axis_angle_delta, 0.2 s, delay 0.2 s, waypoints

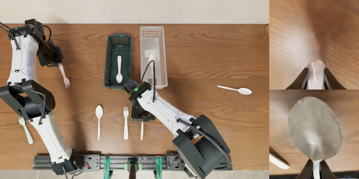R 189 -44 39, -36 0 -93, -8 -100 3, 9. L 474 378 64, 1 0 -100, 43 -90 0, 21. Camera 147 -6 750, 27 0 -96, 0 -100 0

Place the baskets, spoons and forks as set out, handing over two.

right position: 0.0 0.5 -2.6; rotation: 0.16 -0.25 0.95 5.3; gripper: 0.0
left position: -0.1 -0.1 0.2; rotation: 0.13 -0.29 -0.95 1.1; gripper: 0.0
